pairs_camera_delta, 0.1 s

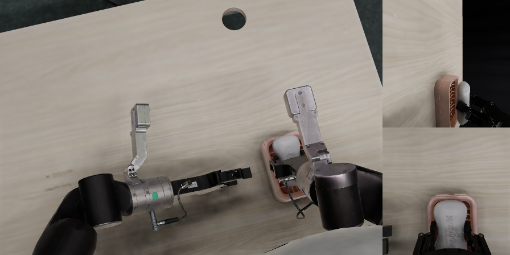R 182 58 1044, -9 -16 98, 98 -21 5, 43. L 81 91 1040, 90 -13 42, 36 -29 -88, 54. Camera 1092, 0 -22 -98

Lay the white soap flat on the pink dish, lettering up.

R: position x=+1 y=+5 z=+9 rotation rx=-0.2 ry=+0.0 rz=+0.0 grip=-18 | L: rotation rx=+0.0 ry=-0.1 rz=+0.1 grip=+1
